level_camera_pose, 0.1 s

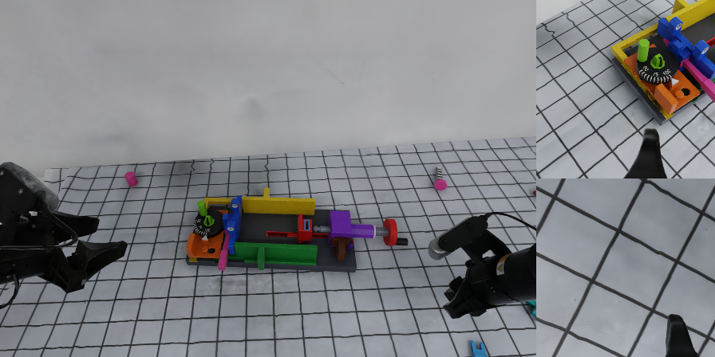R 295 523 239, -3 95 31, 87 -12 48, 34. L -237 371 250, 49 63 61, 78 -1 -62, 59. Camera 577, -3 72 69, 100 4 0
R574631310497595531587488548034 L441593313549563561578499438059

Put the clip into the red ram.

R575629305498597523595494531035 L441593313549563561578500438060
